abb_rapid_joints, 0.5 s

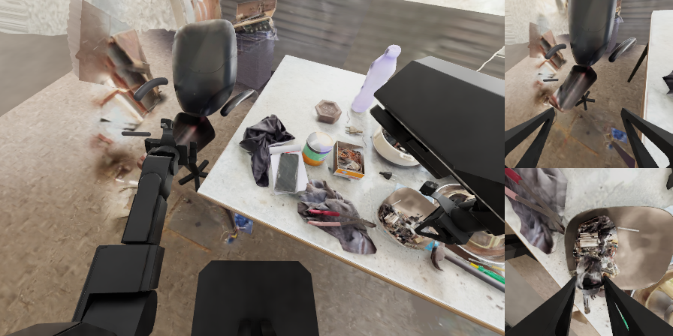R joints -71 6 -125 -92 -127 34 -65, 340 -444 94, 5 16 -99, 56 -82 -11, 40. L joints 5 -8 1 86 0 0 -34, 607 274 105, 85 10 -52, 2 -99 -15, 99. Torso joints 0. Base. Camera 218 25 615, 50 0 -86, 0 -100 1
T_ROB_R: MoveAbsJ [-70.9,5.8,-125.0,-92.3,-127.2,33.6,-65.2], vmax, fine, tool0;
T_ROB_R: g_MoveTo 40.3;
T_ROB_L: MoveAbsJ [5.5,-8.2,0.6,86.1,-0.3,-0.1,-33.7], vmax, fine, tool0;
T_ROB_L: g_MoveTo 99.2;
Set_torso [0.0];
Set_base [0.0,0.0,0.0];

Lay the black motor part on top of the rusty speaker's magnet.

T_ROB_R: MoveAbsJ [-72.0,12.6,-118.3,-84.7,-119.4,34.0,-70.8], vmax, fine, tool0;
T_ROB_R: g_MoveTo 0.0;
Set_base [0.0,0.0,0.1];
